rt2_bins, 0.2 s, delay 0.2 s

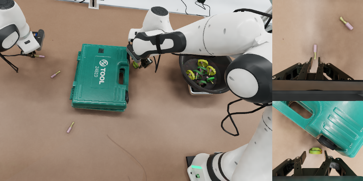R 548 -202 39, 0 10 -100, 82 57 5, 64. L 572 329 23, 0 0 -100, -100 4 0, 23. Camera -1 -2 851, 42 -20 -89, -6 -98 20

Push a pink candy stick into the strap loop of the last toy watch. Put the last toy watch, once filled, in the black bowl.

0 128 129 126 128 129 128 189 128 128 127 129 129 128 255
